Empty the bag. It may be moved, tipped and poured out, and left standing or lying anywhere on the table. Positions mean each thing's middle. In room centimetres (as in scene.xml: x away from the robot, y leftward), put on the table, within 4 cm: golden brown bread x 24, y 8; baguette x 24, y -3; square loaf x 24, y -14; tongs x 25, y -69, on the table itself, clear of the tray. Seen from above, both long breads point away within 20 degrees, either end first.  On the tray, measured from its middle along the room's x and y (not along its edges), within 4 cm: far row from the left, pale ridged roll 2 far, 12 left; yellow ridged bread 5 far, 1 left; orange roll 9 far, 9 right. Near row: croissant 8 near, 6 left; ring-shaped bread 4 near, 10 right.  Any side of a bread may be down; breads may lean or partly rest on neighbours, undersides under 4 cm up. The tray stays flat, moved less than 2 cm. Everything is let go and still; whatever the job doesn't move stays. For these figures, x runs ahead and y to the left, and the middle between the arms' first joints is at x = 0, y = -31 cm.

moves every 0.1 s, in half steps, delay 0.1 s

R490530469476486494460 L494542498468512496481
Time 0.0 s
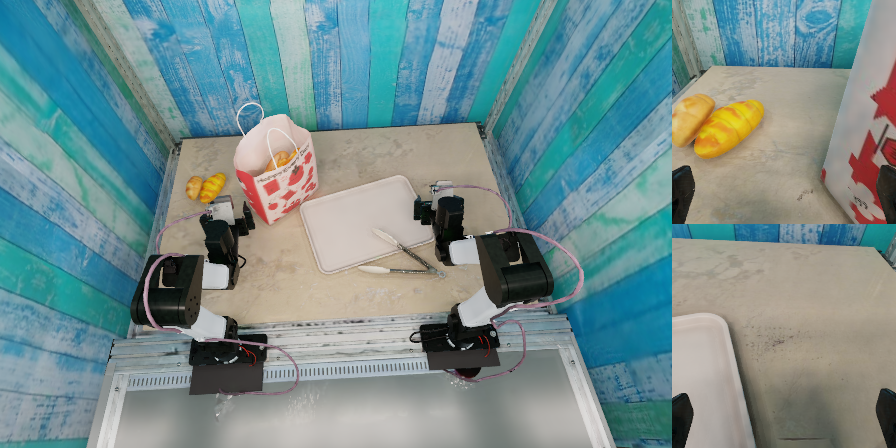C560 R566721404504539592600490500091 L415714390483522596598501518091

R478562436451474491460 L488584495436524492481
R472546410441458482460 L455564517422526493489
R473516396442450476478 L431520539424526497500
R473490392446440468490 L434498550424532501500
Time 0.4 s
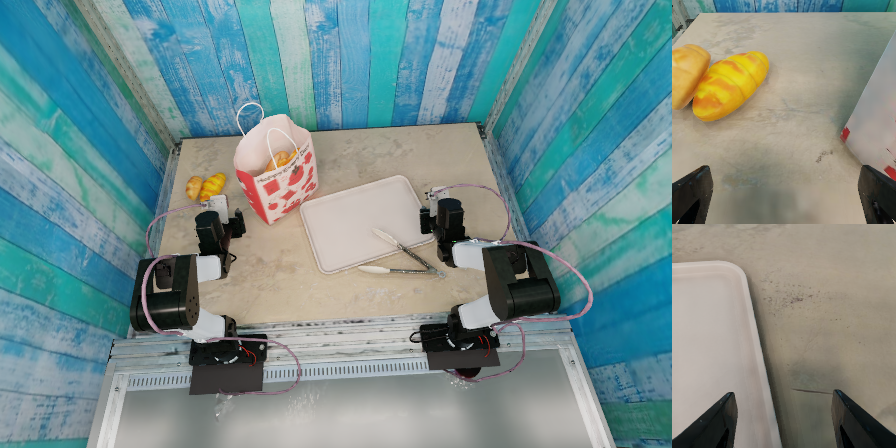C560 R563726396496555583598487514043 L408722392487546588599503514073

R471476394446436464500 L449510543416536504500
R469480392445432460500 L473544540406542504500
R472488384441430458500 L485558537404542503500
R470496378439426456500 L493552544418540504500
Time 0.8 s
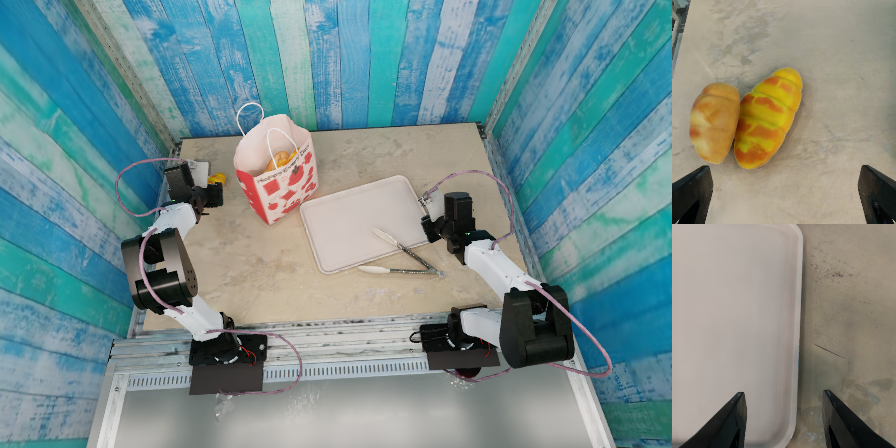C560 R558720385485572568587477544037 L396717408493571570599510500073

R468496376441424456500 L497542546429536505500
R468498376441424456500 L501532538448530504500
R472502376441424456500 L500524534462524505500
R474512380441426456500 L508520505472516504500
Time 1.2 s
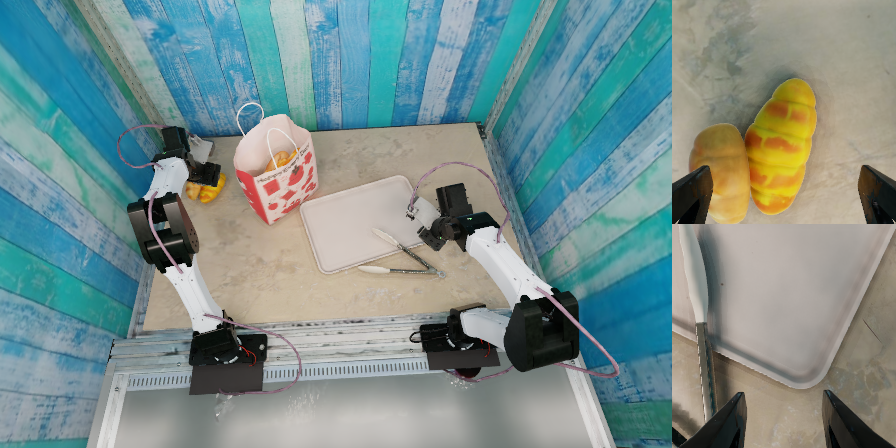C560 R552718371482589542560476576037 L392721422498587550598512483073

R480512384443428456500 L513516491480512503500
R483512397449436458500 L513514481484508501500
R486510411457442461500 L511510487488506499500
R495508427466456468500 L509508493492506499500
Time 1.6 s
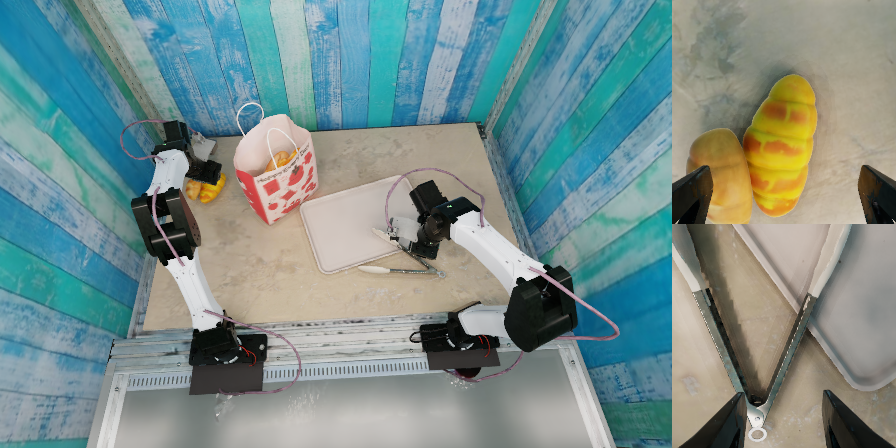C560 R544721357488598514524489596037 L392722423499590544597512479073

R502504444474466474500 L508506497494506500500
R511498463481480481500 L506504498494504500500
R516494475487488485500 L506504500
R517490479491494487500 L504504498
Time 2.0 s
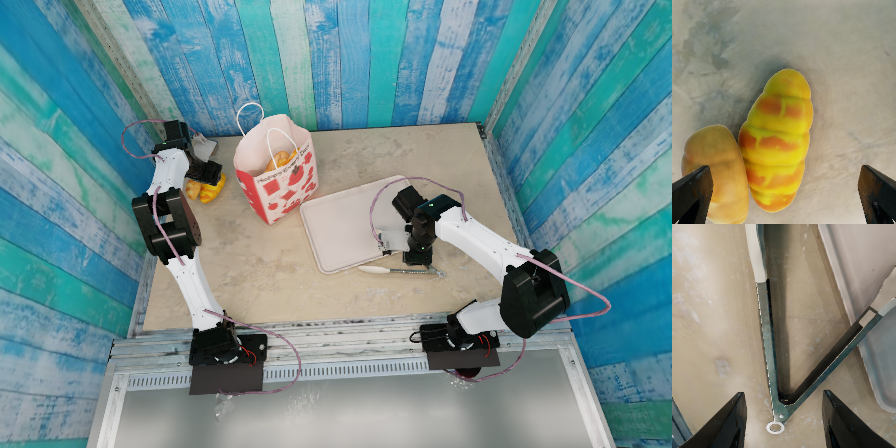C560 R541723350496600502508498600037 L392723422500591541597511477073

R517490481493496489500 L502504498
R515490483493496489500
R513490483493496491500
R513492483493496491500
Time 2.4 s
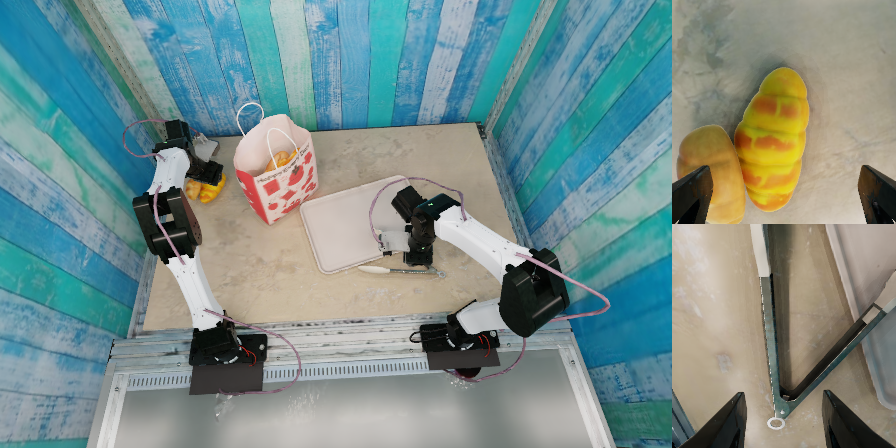C560 R542723350497600502507498600037 L393723422500592540596510476073

R511496485494498494500
R509500489494500496500
R504500494
hold
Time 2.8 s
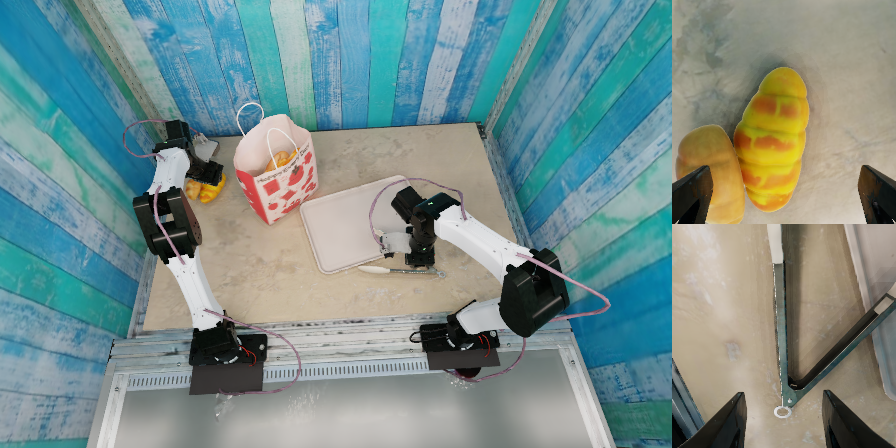C560 R543722348500600499505501600037 L393723422500592540596510476073

hold
hold
hold
R489526513508500505500 L497514516504506500500
R478552527513498509500 L494530532506512500500
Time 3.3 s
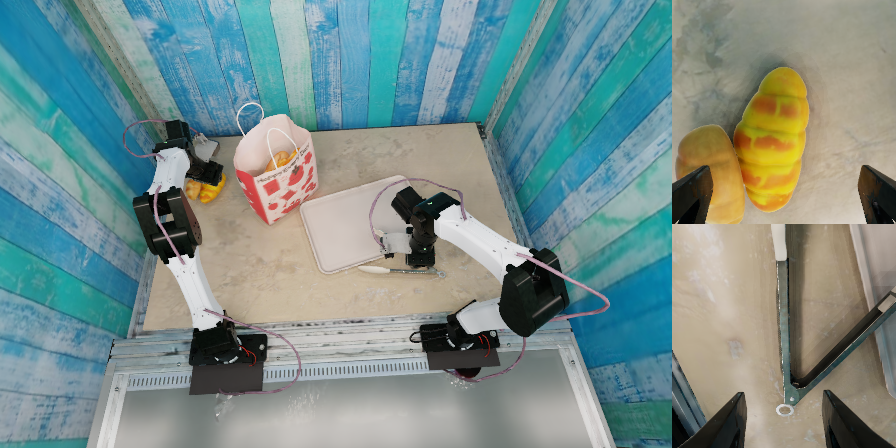C560 R543722348501600498505502600037 L393723422500592540596510476073

R481582521510498507500 L491548545506516500500
R485600511506496504500 L488556553508516501500
R492592501502498502500 L494552552508512501500
R496578498502498502500 L499542546510510499500
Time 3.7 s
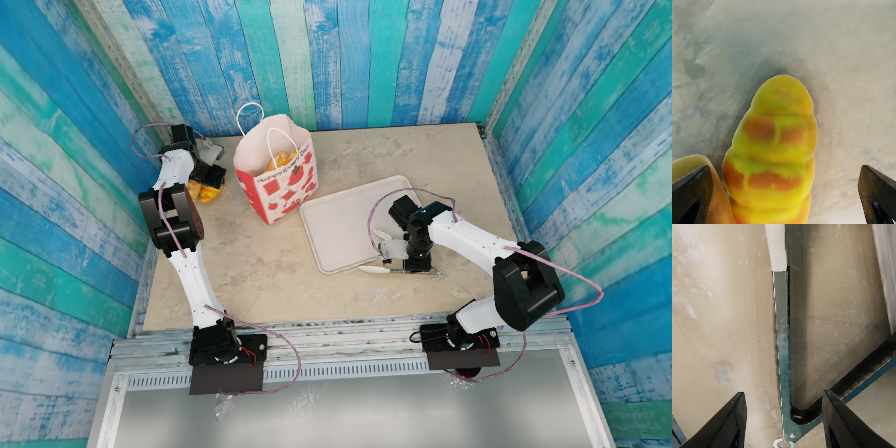C560 R543733347501600497505503600037 L392733426502593537595510470073

R494550504 L501534540510506499500
R491528507506498504500 L502530534508504497500
R491516509508498505500 L502514528508504497500
R494512506506498504500 L504502524510504497500
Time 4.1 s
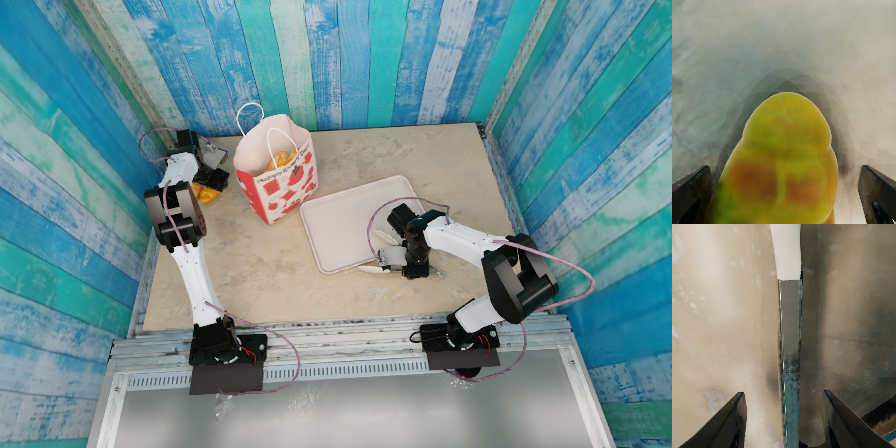C560 R543739347502600497504503600037 L391742429502593537594510469073

R496512502 L505490518510504499500
R496512500 L505488518510504499500
R498510500 L505490514508504497500
R496506502 L505490514508504497500
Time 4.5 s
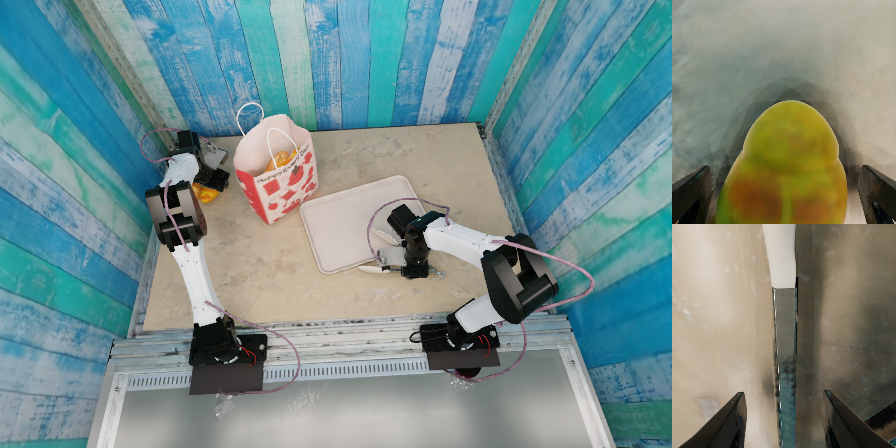C560 R543741347501600498504502600037 L391742430502593537594511469073

R498502502 L505490512506502498500
L503492508
L502494504
L502494504
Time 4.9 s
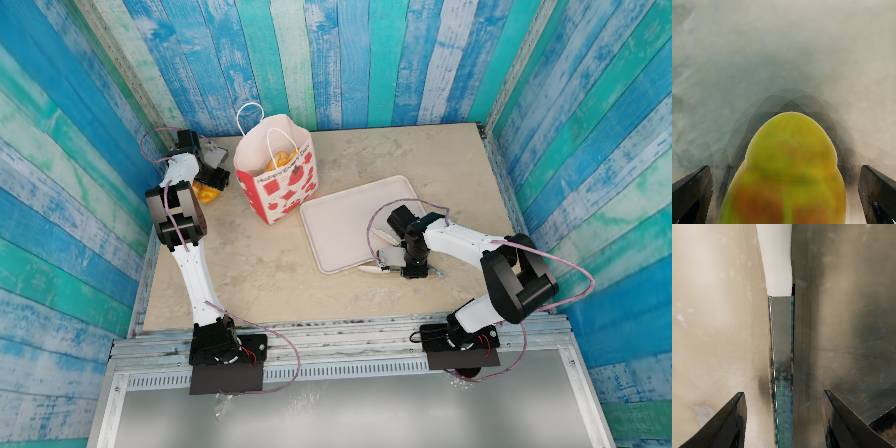C560 R543741347500600499504501600037 L392742432503592540594511468073

L502496502
hold
L502496500
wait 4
L498496500
hold
hold
R500500498500500500463 L498496500500500500460
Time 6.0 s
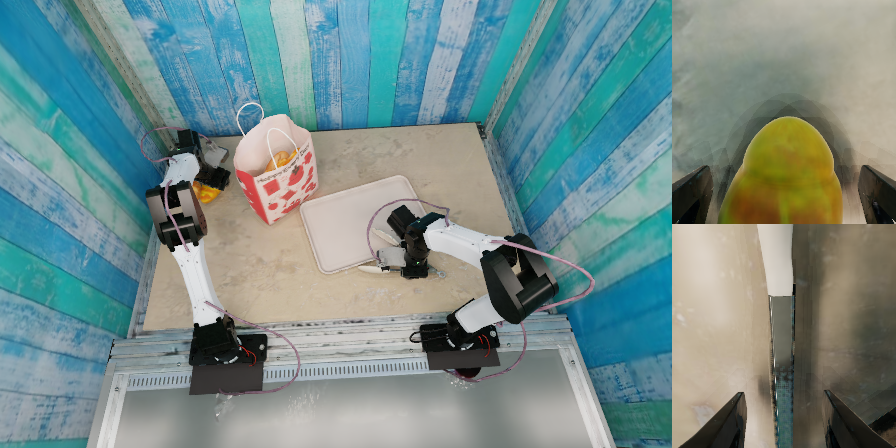C560 R543741347500600499504501600037 L392742432503592540594511468073

R500500498500500500463 L498496500500500500460
R500498500500500500476 L498496500500500500460
R500498500500500500492 L498498498500500500460
R500498500500502500492 L498498498500500500460
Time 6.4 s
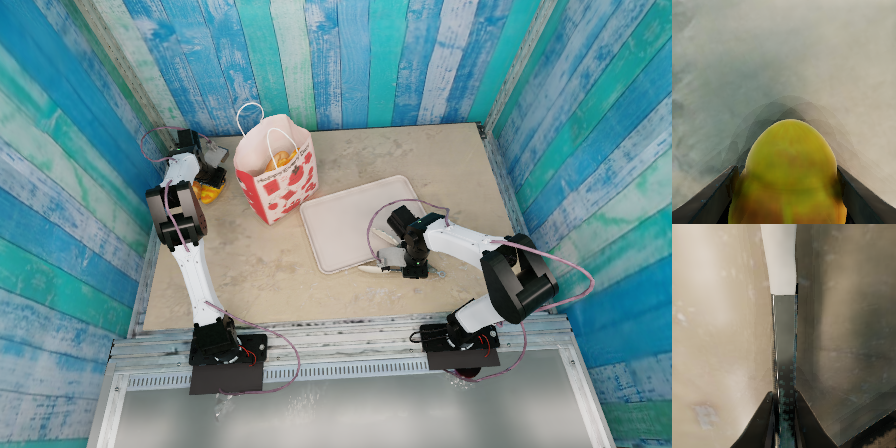C560 R543741347500600499504501600009 L392742432503592540594511468046

R500498500500500500492 L498498498500500500460
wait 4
R507472490496500496492 L503474486496500498490
R513446481490500493492 L506450472492500495490
R516426497496512498492 L502404476500500498490
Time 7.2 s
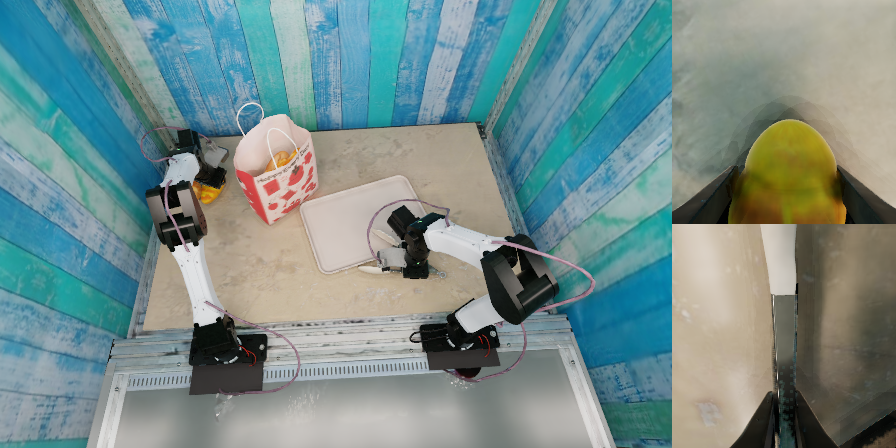C560 R543740346501600497503502600009 L392742431504592539594510467045

R517416519504522502492 L497358486514502501490
R533442522504536502492 L498360442516504501490
R551468520500548500492 L499386394512506501490
R559488514498554498492 L501436338502506498490
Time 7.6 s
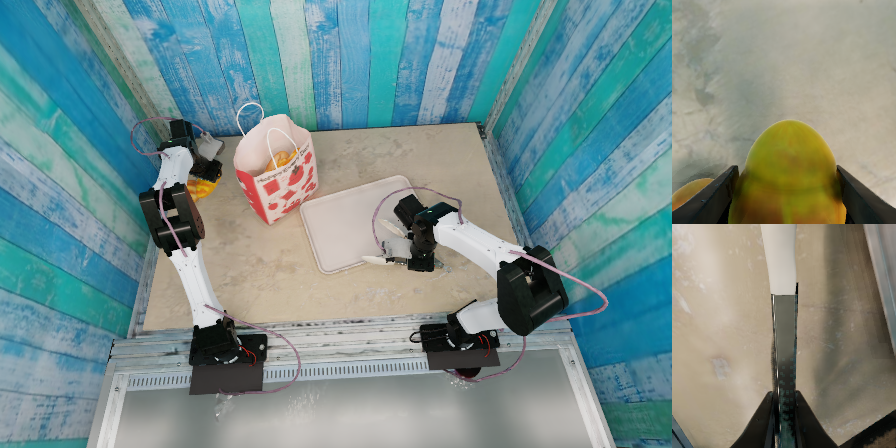C560 R546730349500600500512500599009 L394726426504591542594511466045

R559494514498554500492 L500472324498506498490
R557496516500556500492 L510488328498508498490
R559500514500556500492 L519484335500510498490
R559504512498556500492 L535478340502510498490
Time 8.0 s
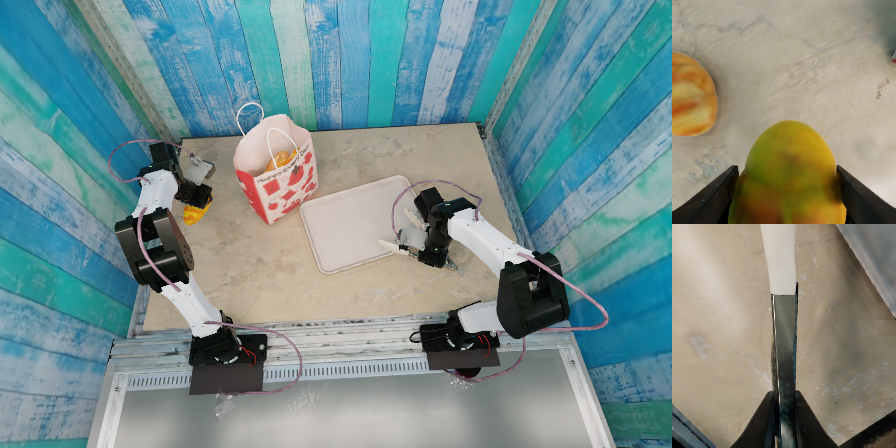C560 R555729352500600500538501593009 L394720396507592539593508465045

R559504510498556500492 L543478339504510498490
R559504512498556500492 L561484342500512500490
R557504512498556500492 L575492343496512500490
R559506514498556500492 L595496366496510502490
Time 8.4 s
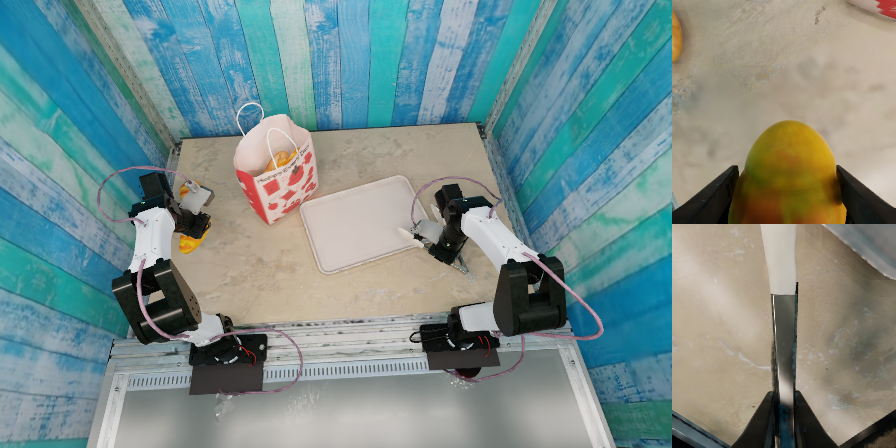C560 R565729355499600499562501579009 L401713372506590543592512462045

R559506516500556500492 L608502383498508506490
R559506520500556500492 L634504421500508504490
R558508524500556500492 L642508446500502500490
R560510538506556498492 L650514476498496494490
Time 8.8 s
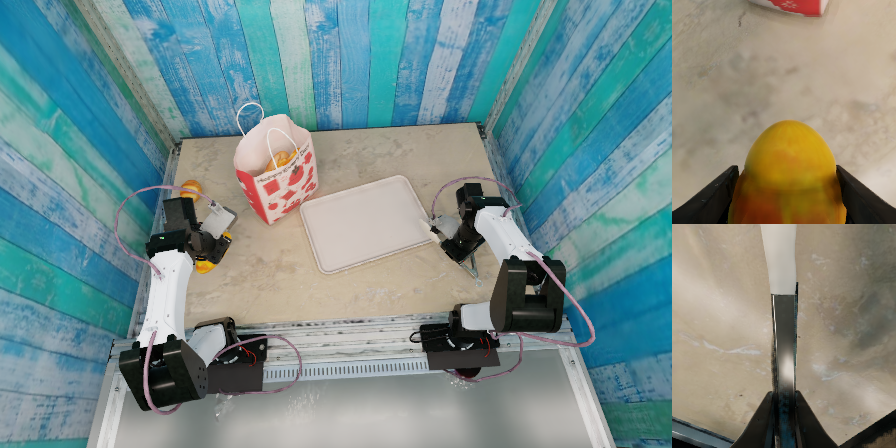C560 R574730356499600498581502559009 L422708357509587548586518451045

R564508555512556499492 L651520496497488492490
R558526556514548497492 L645526522497484492490
R553546552512542497492 L643524548499480492490
R532560530506528498492 L637516576502480494490
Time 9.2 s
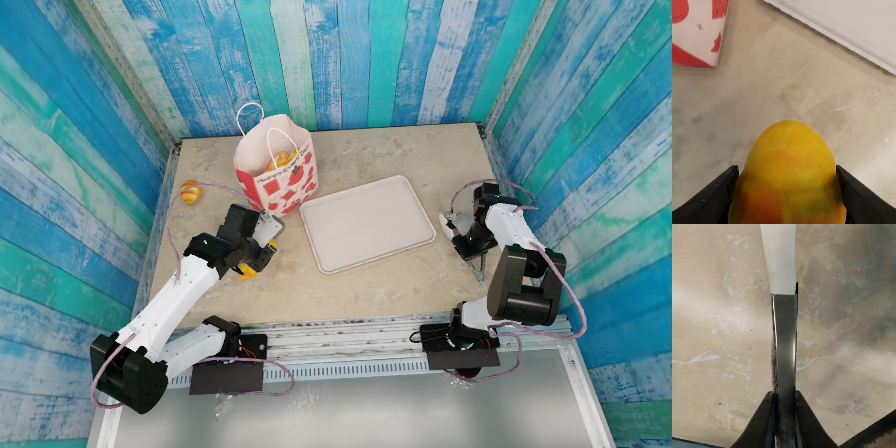C560 R583733359499600499593502538009 L451711353518589542579512440045

R517568509500518500492 L642500594511482493490
R510550505498512500492 L639492606515486491490
R511528513502510498492 L637500610513488493490
R513514521506510498492 L629510613510492497490
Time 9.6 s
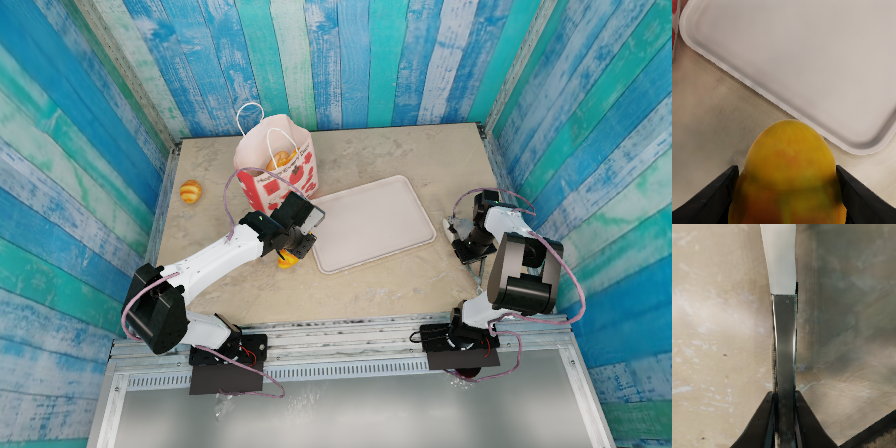C560 R584740358498600496595503532009 L475715364519590539580509440045

R511510517506508498492 L625518613508496499490
R511510513504508498492 L616522616506498500490
R509510511502508498492 L610526618504500502490
R509510509502506498492 L602532619
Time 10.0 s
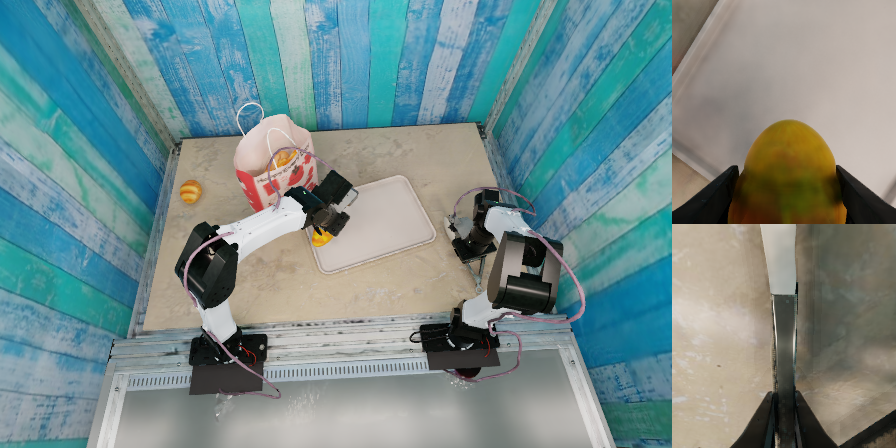C560 R585741360499600498595502530009 L496717382521589540579509440045

R506508504 L593542613497502508490
R504504502 L583558610497504510490
R502504498 L575572611497506510490
R502502496 L541596573493504516490
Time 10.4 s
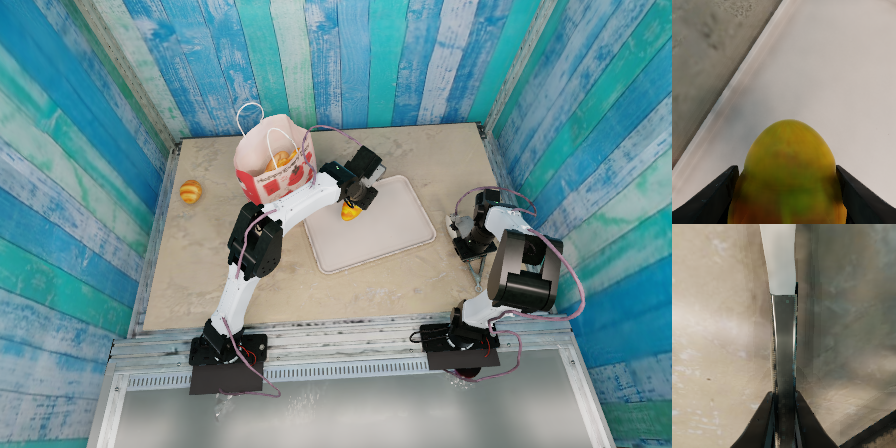C560 R585741361499600500596501528009 L515719403524586544579509439045

R500502496 L512614537487502519490
R500502496 L485618507481500521490
R500502496 L482608505483500519490
R500502496 L482578505487500513490
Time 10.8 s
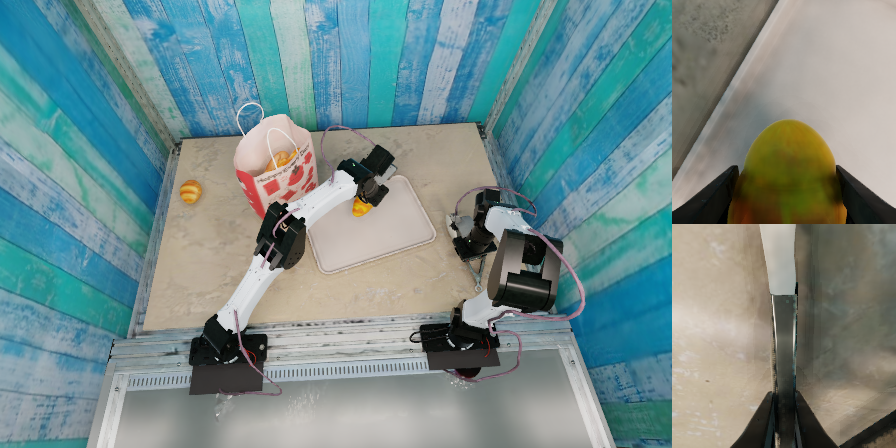C560 R586742361499600500596501528009 L522731410522589541577510437045

R500502496 L482554503491498511490
R500502496 L482536503495498508490
R500502496 L486530503495498508490
R500502496 L486532503495498508490
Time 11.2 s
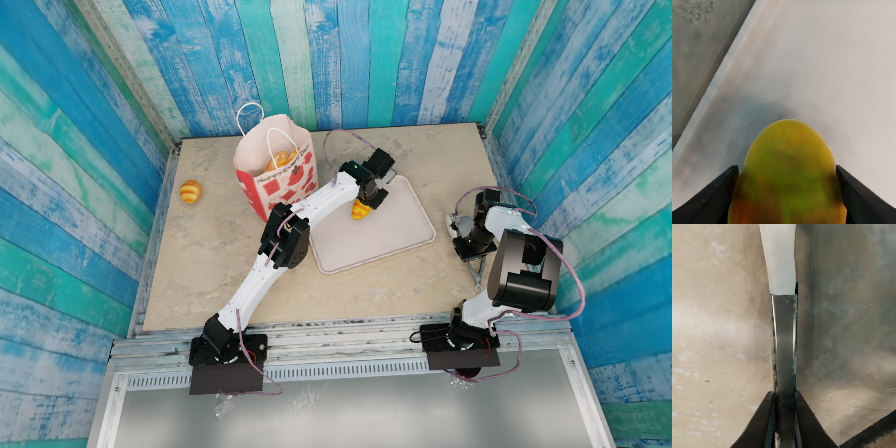C560 R586742361499600500596501528009 L521735410520590538577510437045

R500502496 L486532503495498508490
R500502496 L484534503495498508490
R500500496 L486530501498498506490
R500500496 L490516501
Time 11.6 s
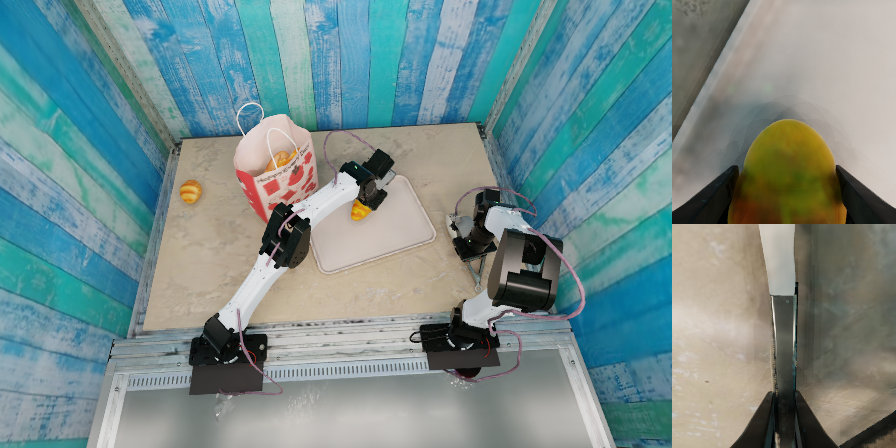C560 R586742361499600500596501528009 L521738411518591537577510437045

L496506498
R500500496 L498504498
hold
L502494502
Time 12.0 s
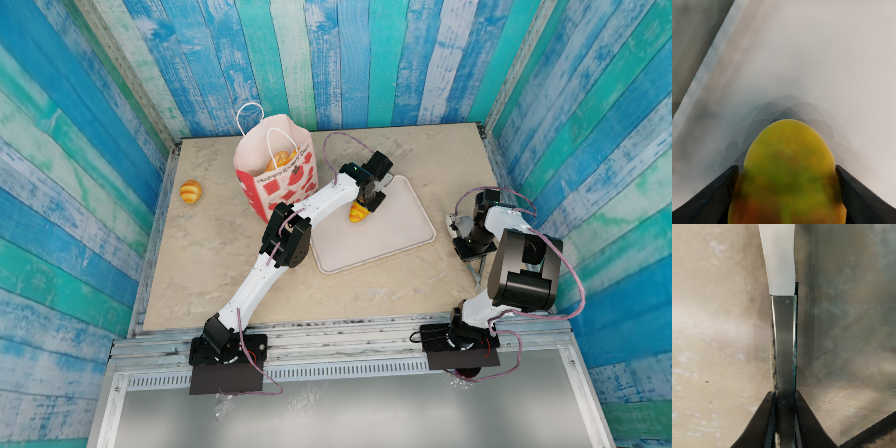C560 R586742361499600500596501528009 L519740410517592535577511437045

L504492504
L506488504
L504486504
L504486504
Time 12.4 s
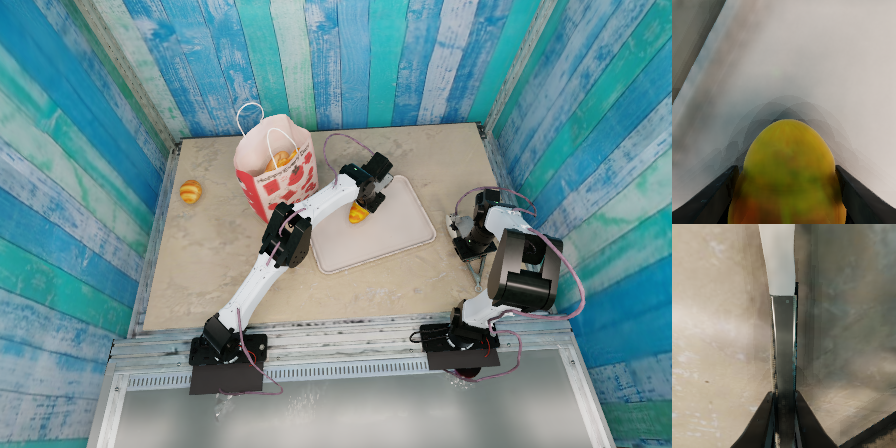C560 R586742361499600500596501528009 L519741410516592535577511437045

L504488502
L504486502
L504488502
L502488500
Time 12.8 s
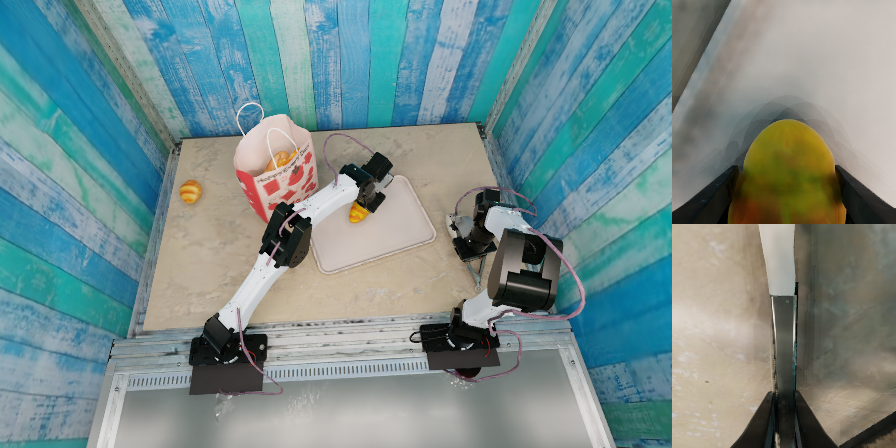C560 R586742361499600500596501528009 L519741410517592536577511437045

L502488500
R500500496498500500526 L502490500500500500540
R500500496498500500526 L500490500500500500540
R498498500500500502521 L500488500500500500535
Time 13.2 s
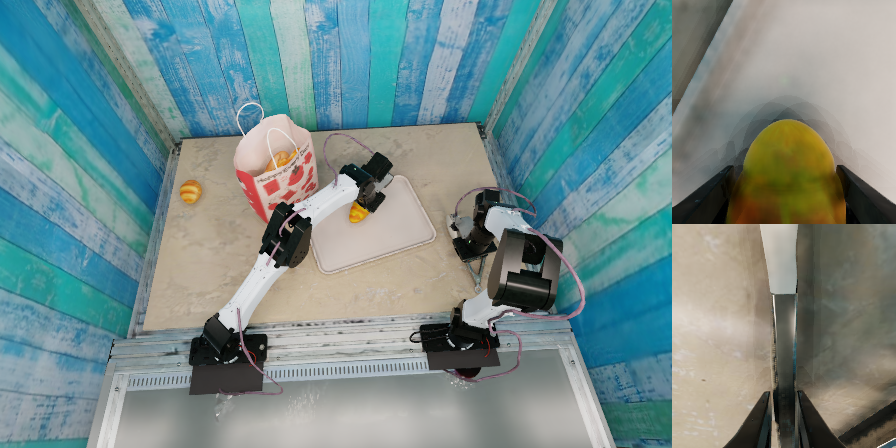C560 R586742360500600498596500528022 L519741411516592536577511437059

R495494510 L500490500500500500514
R493494512506500504500 L500490500
R493494512506500504500 L500490500
R495494512506500504500 L500492500
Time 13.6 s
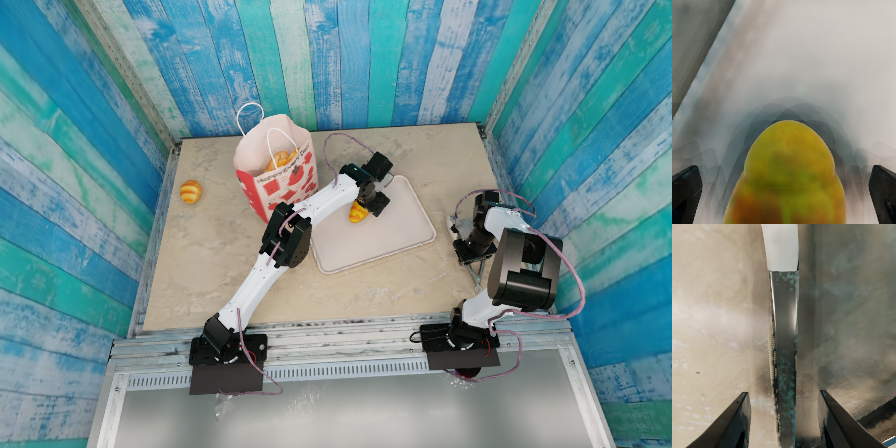C560 R586743359501600497596500528033 L520741411517591537577511437083

R495494512504500504500
R495494512 L498502498
R493470491496500506500 L491482485496500504500
R490446471488500505500 L484460475496500506500
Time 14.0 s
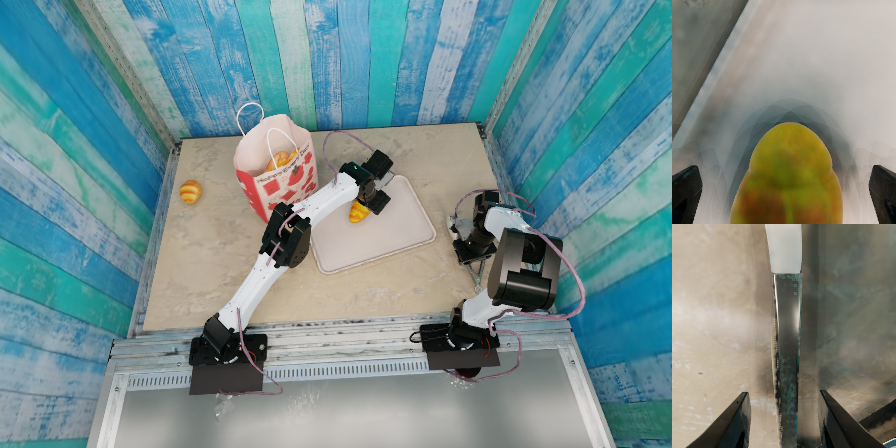C560 R586742359500600497596501528033 L520739411517591537577511437083

R496412476490500503500 L487414479506498498500
R501386484 L495368490517496489500
R522378500502500502500 L469376458517486487500
R540384503504500500500 L439412420513480491500
